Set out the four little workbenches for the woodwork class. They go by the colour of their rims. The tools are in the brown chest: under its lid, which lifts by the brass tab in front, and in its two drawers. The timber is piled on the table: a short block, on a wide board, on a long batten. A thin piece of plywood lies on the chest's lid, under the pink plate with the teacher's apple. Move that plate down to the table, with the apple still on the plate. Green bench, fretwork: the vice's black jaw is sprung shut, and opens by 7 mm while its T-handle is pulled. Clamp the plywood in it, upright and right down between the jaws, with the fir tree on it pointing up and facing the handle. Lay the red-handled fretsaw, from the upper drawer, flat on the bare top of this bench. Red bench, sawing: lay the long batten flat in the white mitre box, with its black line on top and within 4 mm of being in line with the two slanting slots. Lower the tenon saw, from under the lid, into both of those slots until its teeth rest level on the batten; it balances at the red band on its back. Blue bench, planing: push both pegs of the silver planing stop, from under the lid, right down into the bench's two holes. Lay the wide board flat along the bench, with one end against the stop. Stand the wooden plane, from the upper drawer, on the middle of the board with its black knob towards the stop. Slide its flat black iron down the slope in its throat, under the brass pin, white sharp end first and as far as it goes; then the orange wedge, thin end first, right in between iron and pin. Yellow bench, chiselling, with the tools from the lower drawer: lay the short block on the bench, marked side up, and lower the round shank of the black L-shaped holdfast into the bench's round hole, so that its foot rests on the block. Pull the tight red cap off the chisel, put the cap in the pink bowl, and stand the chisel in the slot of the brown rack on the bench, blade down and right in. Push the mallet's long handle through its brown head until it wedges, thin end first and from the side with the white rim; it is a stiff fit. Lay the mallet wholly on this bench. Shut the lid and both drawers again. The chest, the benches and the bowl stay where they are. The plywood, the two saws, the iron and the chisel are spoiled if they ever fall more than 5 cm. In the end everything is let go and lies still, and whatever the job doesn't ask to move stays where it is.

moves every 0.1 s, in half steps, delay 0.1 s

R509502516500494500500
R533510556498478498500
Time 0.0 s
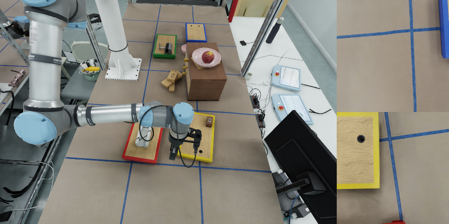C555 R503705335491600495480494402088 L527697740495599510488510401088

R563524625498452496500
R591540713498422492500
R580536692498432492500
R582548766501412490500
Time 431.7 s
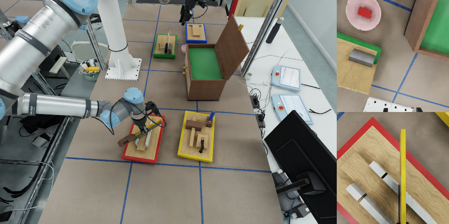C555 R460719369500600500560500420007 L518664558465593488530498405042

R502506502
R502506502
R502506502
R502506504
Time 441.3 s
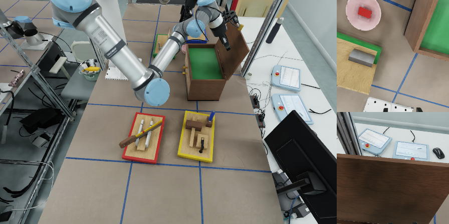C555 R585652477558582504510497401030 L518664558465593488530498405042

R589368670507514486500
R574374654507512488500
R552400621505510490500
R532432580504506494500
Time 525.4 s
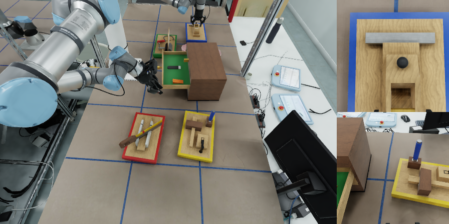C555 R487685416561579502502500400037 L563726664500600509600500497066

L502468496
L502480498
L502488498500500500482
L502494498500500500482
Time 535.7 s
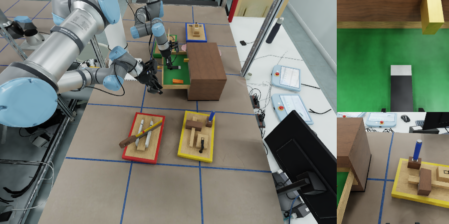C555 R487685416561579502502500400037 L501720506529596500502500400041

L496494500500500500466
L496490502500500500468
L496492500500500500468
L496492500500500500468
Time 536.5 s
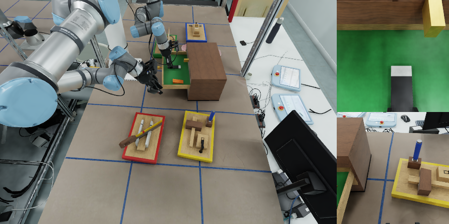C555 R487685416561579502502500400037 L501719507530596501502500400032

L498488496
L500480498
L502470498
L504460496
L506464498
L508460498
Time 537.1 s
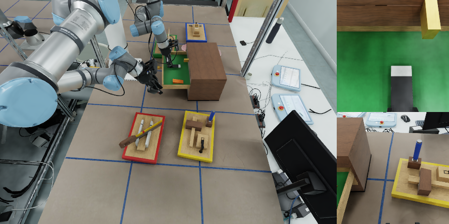C555 R487685416561579502502500400037 L501716507529596501502500400032

L508458498
L508466498
L508466498
L508466500
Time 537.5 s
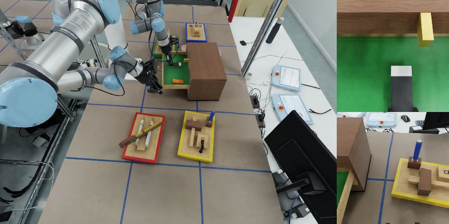C555 R487685416561579502502500400037 L502712507529596501502500400031

L506472500
L506478500
L504486498
L504492498
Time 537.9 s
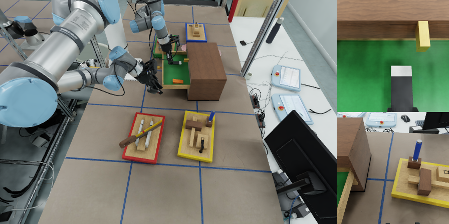C555 R487685416561579502502500400037 L502709507529596501502500400031

L504494498
L502496498
hold
hold
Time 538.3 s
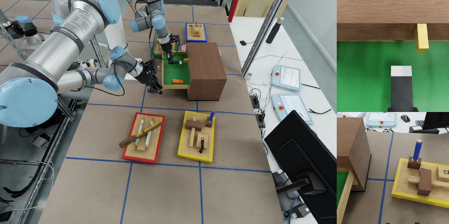C555 R487685416561579502502500400037 L502708507529596501502500400031

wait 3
L505502524496492502490
L518502583488476509490
L531498665479452515490
L533484743469430522490
L527482711475440519490
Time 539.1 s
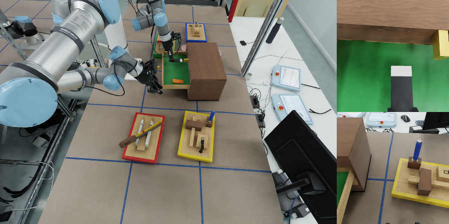C555 R487685416561579502502500400037 L504708515527596499511496401031

L513462738471432522490
L498446730473434523490
L491444703475442519490
L488456649483458515490
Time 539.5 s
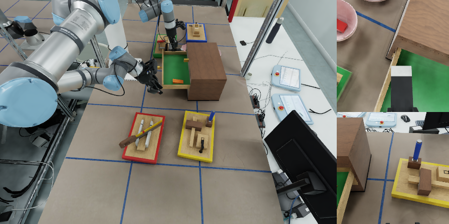C555 R487685416561579502502500400037 L507704543519598494539487409031

L491470593488474509490
L493484550494486504490
L497494524498494502490
L499498512
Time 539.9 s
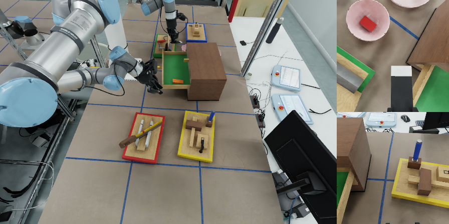C555 R487685416561579502502500400037 L506699557515598490551483416031

L498500508
L500502504
hold
hold
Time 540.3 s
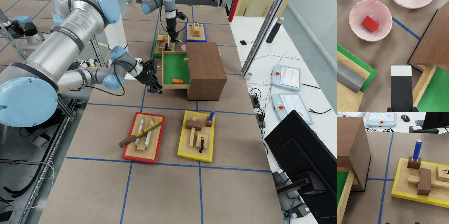C555 R487685416561579502502500400037 L505699558515598490552483416031

L506504502498498502490
L522512505496492504490
L549526513492482506490
L580540528487470511490
L613552548481458515490
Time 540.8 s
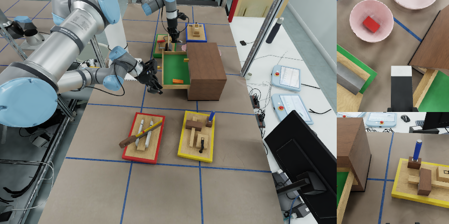C555 R487685416561579502502500400037 L508700559514598489555483418031

L644560572477448519490
L670564603473440523490
L687560636469436528490
L695552672466432530490
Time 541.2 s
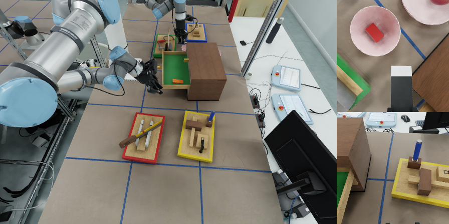C555 R487685416561579502502500400037 L524707566510598483572481433031

L650536644473448523490
L643526673471446526490
L633516699471446528490
L629506734468444530490
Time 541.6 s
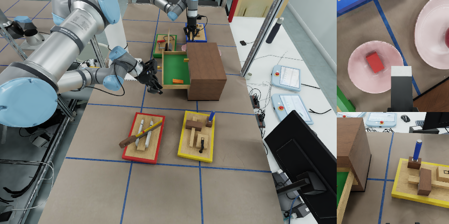C555 R487685416561579502502500400037 L544712585504596472588483455031

L598500691475456523490
L583492708473456523490
L563484713475460523490
L548478724475460525490
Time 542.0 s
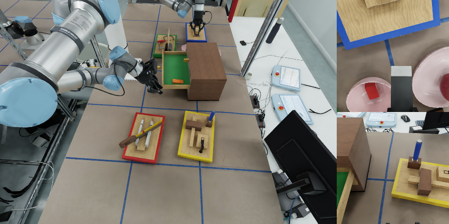C555 R487685416561579502502500400037 L557713610501592461597489476031

L534476719477464523490
L518476691479468521490
L508480646485476515490
L503486596491486511490
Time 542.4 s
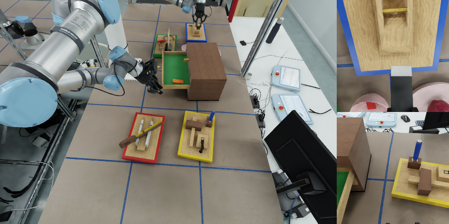C555 R487685416561579502502500400037 L562710635499588453600497492031

L501492556494492506490
L499496528
L501500514
L500500506
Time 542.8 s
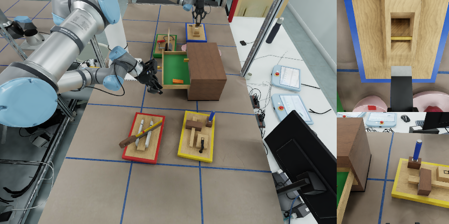C555 R487685416561579502502500400037 L562709644498586450600500497031

hold
hold
hold
hold
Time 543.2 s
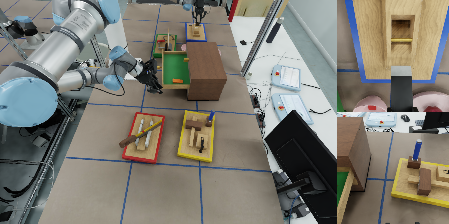C555 R487685416561579502502500400037 L563709645498586450600501497031

hold
L500506504501500490490
L499512510505500482490
L499514512505500480490
L497518512505500480490
L497518512505500480490
L497518514505500480490
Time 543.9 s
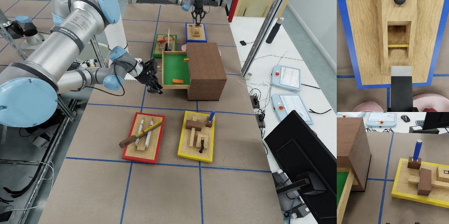C555 R487685416561579502502500400037 L563710647505587451600493498031

L497514510503500484490
L497514510503500490490
L496514508502500494490
L496510506
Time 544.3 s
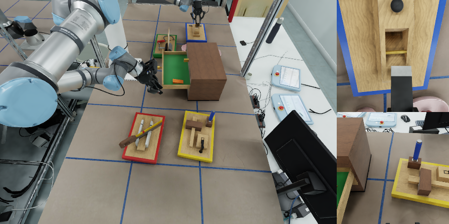C555 R487685416561579502502500400037 L563712648511587453599486498031

L496510506
L496512506
L494510506
L492510504
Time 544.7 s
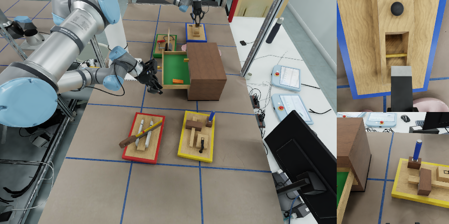C555 R487685416561579502502500400037 L563713649512587453599485498031

L492506502
L490506501
L490504499
L490502499
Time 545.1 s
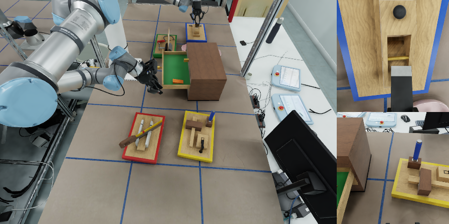C555 R487685416561579502502500400037 L562714650512587453599485498031

L492502496500500506490
L496502496501500510490
L500504498501500514490
L504502498501500514490
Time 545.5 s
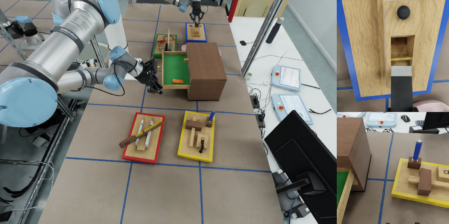C555 R487685416561579502502500400037 L561714650510588453599487498031

L506502500501500516490
L506500500501500512490
L506500500501500512490
L506500500501502512490
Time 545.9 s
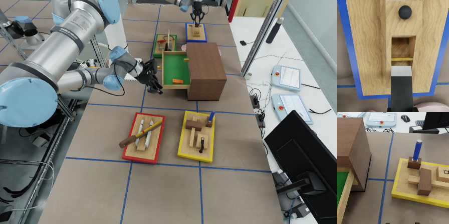C555 R487685416561579502502500400037 L561714650505588453600493498031

L506502498501502512490
L506502500501502512490
L506502500501500512490
L506504502500500508490
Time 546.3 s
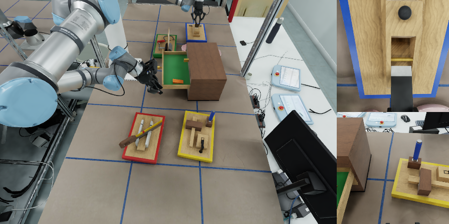C555 R487685416561579502502500400037 L562715650500589454600498497031

L504504502
L504502502
hold
hold
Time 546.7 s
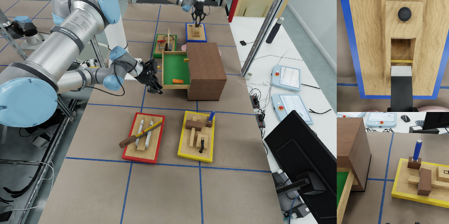C555 R487685416561579502502500400037 L563715650498589454600501498031

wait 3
L500506506
L501514510
L499514512
L499518514
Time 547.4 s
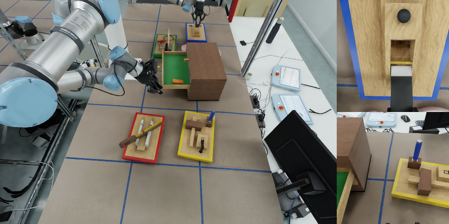C555 R487685416561579502502500400037 L563716651498589454600501498031

L499518516
L499520516
L499520516
L499518512
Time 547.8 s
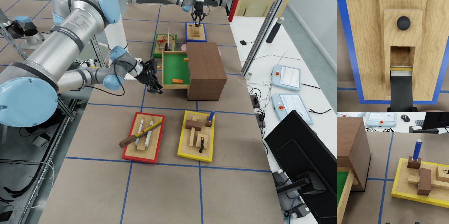C555 R487685416561579502502500400037 L563717653498589454600501497031

L499516510
L499516510
L498514508
L498514508
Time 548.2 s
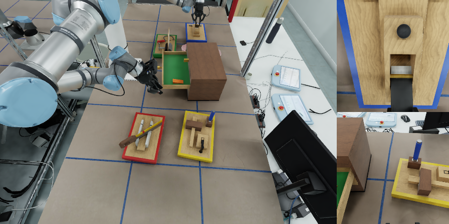C555 R487685416561579502502500400037 L563719655498589454600501498031

L498514508
L498514506
L498512506
L496512504
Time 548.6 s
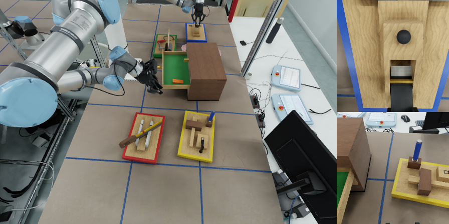C555 R487685416561579502502500400037 L563720656498589454600501498031

L496510504
L496510504
L498510504
L498510504
